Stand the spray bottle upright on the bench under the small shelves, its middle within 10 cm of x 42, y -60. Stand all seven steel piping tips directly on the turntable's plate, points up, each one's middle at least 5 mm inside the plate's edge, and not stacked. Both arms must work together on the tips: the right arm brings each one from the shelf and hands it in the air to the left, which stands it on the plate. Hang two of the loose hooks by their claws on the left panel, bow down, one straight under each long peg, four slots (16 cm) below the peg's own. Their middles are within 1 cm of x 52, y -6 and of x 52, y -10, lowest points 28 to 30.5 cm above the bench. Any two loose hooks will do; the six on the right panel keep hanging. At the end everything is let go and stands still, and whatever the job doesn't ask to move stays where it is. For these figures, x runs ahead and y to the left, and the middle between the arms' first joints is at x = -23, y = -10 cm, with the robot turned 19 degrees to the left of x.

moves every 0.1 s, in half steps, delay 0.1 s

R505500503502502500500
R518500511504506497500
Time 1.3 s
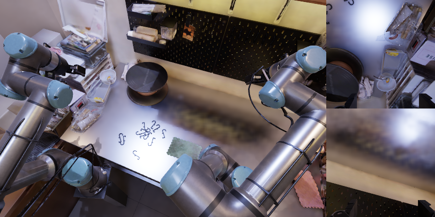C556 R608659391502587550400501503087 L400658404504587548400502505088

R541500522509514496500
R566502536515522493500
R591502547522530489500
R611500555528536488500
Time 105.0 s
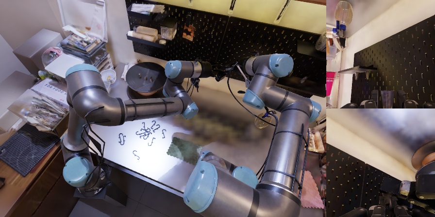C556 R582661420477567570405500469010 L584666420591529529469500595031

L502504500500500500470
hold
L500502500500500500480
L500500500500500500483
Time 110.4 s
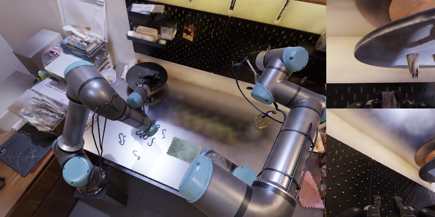C556 R591653420480567572404501472023 L493717461536530589407500538018

R784534543509558502500
R717528526507544503500
R768536502508552500500
R703530496506540501500
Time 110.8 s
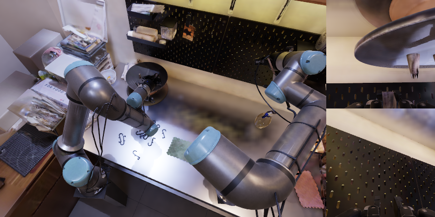C556 R623656426496564577400501495023 L493717461536530589407500538018

R788542469510556500500
R728536469508544500500
R777546439510554500500
R710536448506542501500
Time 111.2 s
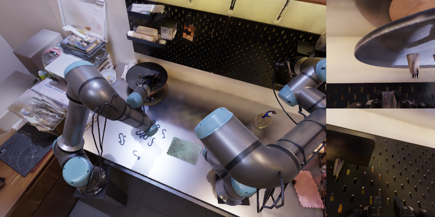C556 R652660424512561579401501514023 L493717461536530589407500538018

R724540429508546498500
R688536430506538499500
R640528444504528499500
R590520462502518500500
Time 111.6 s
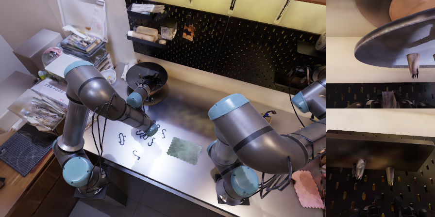C556 R678664417526558577405500532023 L493717461536530589407500538018

R551512478502510500500
R524508489
R513506495
R505506497
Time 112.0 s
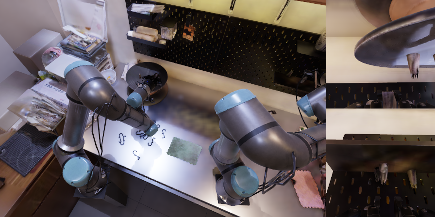C556 R687665413531557576407501537023 L493717461536530589407500538018

R504504499
hold
hold
hold
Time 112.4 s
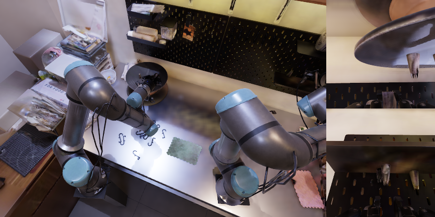C556 R688666413531557576407500538023 L493717461536530589407500538018

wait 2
R502508508 L500510500
R503516516 L500522500
R507524523 L500532500
R510530529 L500544500
R512536528 L500548500
R512538528 L502550500
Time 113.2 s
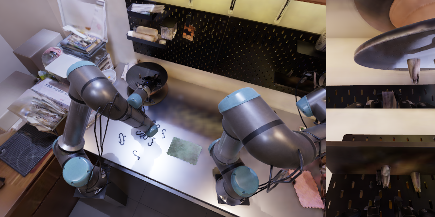C556 R688668415531557576407500538023 L493720461536529589407500538018

R511542524 L502550500
R508544519 L502550500
R505538513 L502542500
R502532508 L502534500
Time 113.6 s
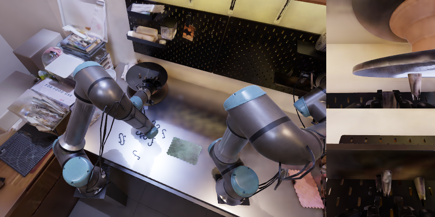C556 R690673418531557576407500538023 L493725461536529589407500537018

R501522504 L502528500
R500514502 L502524500
R500508502 L502518500
L502512500
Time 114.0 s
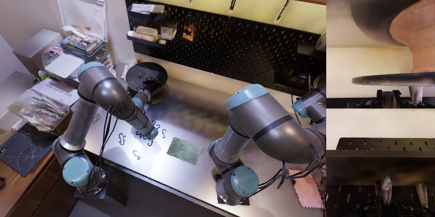C556 R690676419531557576407500538023 L493729461536529589407500537018

R500500500500500500476 L502508500500500500514
R500498500500500500476 L502506500500500500513
R500496500500500500476 L502504500500500500513
R500496500 L502504500500500500513
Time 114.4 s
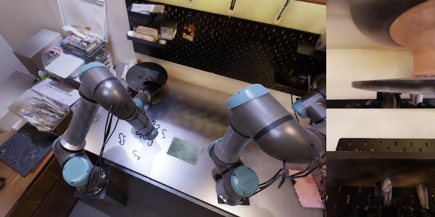C556 R690677419531557576407500538017 L493730461536529589407500537018

R500496500500500500488 L500490500500500500511
R500496500500500500488 L500478500
R500476498500500500488 L496464493
R499456496 L493450485
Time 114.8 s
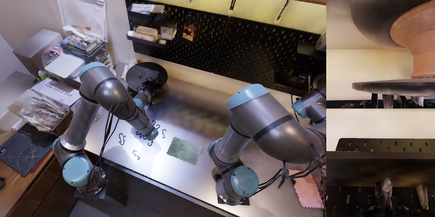C556 R690677419531557576407500538011 L493730461536529589407500537031

R493440483 L489446478
R488430472 L488442472
R484428458 L486442470
R480428451 L485440468
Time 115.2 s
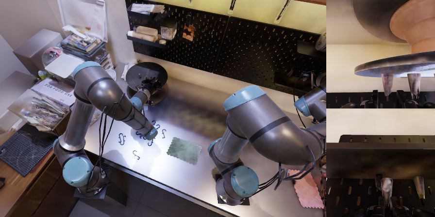C556 R689671418531557576407500538011 L492724459536529589407500537030

R484446460 L489454476
R488462472 L490468482
R493476483 L494480489
R496486491 L497488495
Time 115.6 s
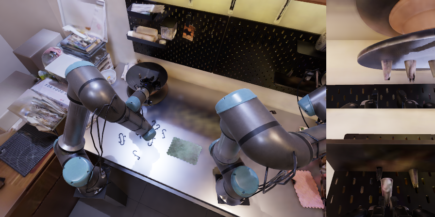C556 R687664413531557576407500538011 L491718456536529589407500537030

R499492494 L497492496
R500494498 L498494498
L498496498
hold
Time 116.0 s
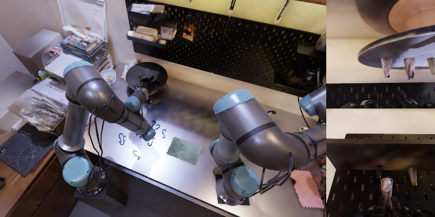C556 R687663412531557576407500538011 L491717455536529589407500537030

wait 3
L516494501500504500500
L562478496498516500500
L630450486498532500500
L704410468498550500500
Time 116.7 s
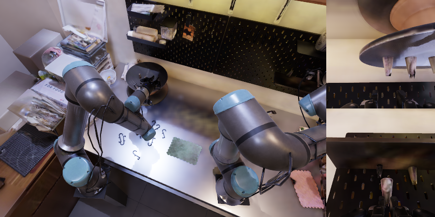C556 R687663412531557576407500538011 L493716455538530588408500539030

L766368443498568500500
L722386446498558500500
L745352418498568500500
L677386434500550500500
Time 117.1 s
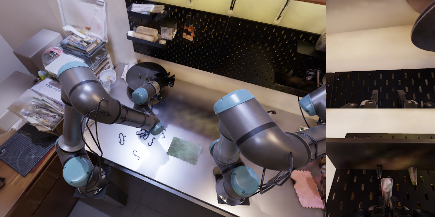C556 R687663412531557576407500538011 L519704450556531577419500559030

L701350403500562500500
L649382421500546500500
L671344388502558500500
L676316361502564500500
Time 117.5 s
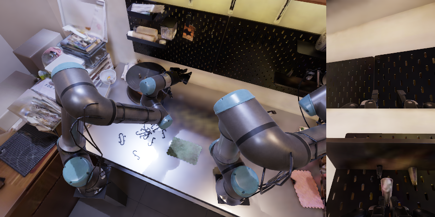C556 R687663412531557576407500538011 L542689441573531561435501576030

L639346380502554500500
L630334366502556498500
L607346371502550498500
L584370389502542498500
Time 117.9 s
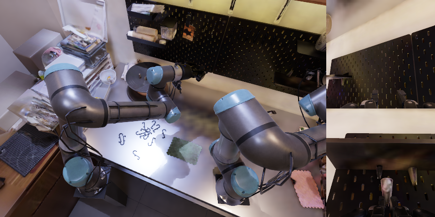C556 R687663412531557576407500538011 L560670426585531543455500589030

L557406419502530498500
L533440449502518498500
L517466472502510498500
L509482486
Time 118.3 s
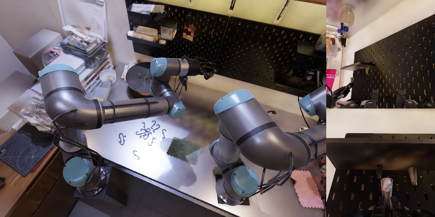C556 R687663412531557576407500538011 L568657415590530531468500595030

L505490493
L504494497
hold
hold
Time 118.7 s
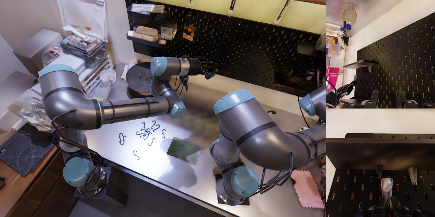C556 R687663412531557576407500538011 L569656414591529529469500595030

hold
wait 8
R472498512500496500490
R394494544500480500490
R281488578500460500490
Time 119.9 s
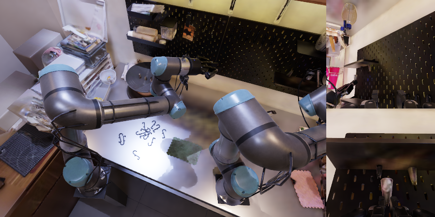C556 R686663412531557576407500537011 L569655414591529529469500595030

R294490572498462500490
R198486581498444500490
R261490558498454500490
R177490548500440500490
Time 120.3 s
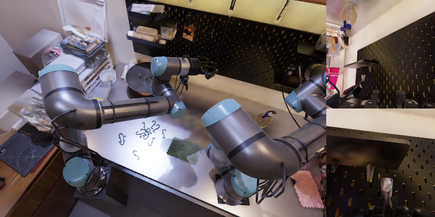C556 R661661421518557580402500522011 L569656414591529529469500595030

R247492530500452502490
R176494510500438502490
R251498501500452502490
R206500477500444500490
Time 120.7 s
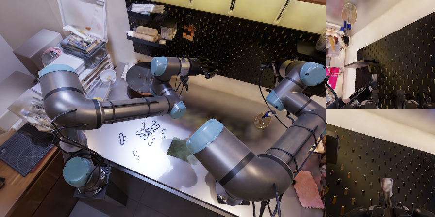C556 R627660426499557582400500499011 L569656414591529529469500595030

R281502476500458500490
R270504460500454500490
R306504459500462500490
R356504465500472500490
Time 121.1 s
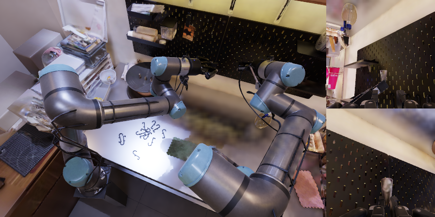C556 R597660424483557580402500480011 L569656414591529529469500595030

R407502476500482500490
R448502486500490500490
R474502493
R487502496
